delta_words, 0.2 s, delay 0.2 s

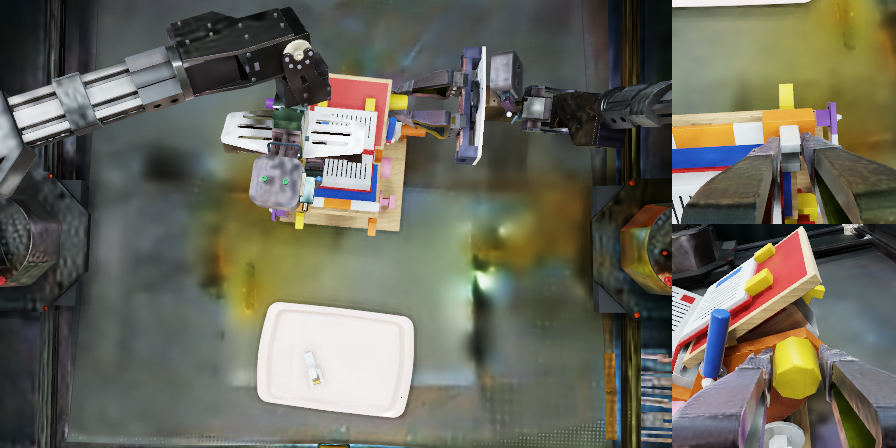R 77 734 193, -100 1 8, 8 14 99, 23. L -50 680 73, -4 83 -56, -100 2 10, 10. Camera 846, -1 100 4, 100 1 0

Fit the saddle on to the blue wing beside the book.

R tipaway 0 close 23 L right 8 near 2 tipaway 0 close 10
